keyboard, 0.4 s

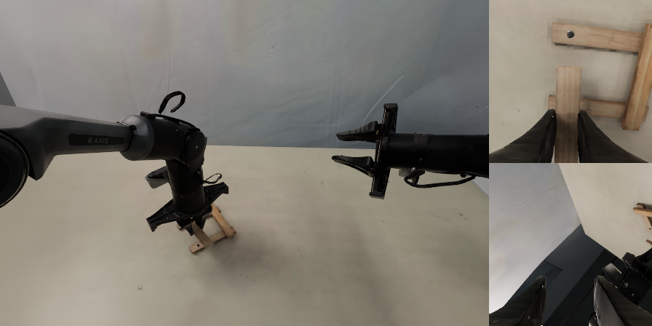R 187 272 387, -76 35 55, -25 62 -74, 40. L -99 444 339, 0 100 3, 80 -2 59, 17. Camera 507, 1 63 78, 100 -2 0

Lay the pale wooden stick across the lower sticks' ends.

R> f1 x1 L> a8 f7 w11 i3 e1 j4 x17
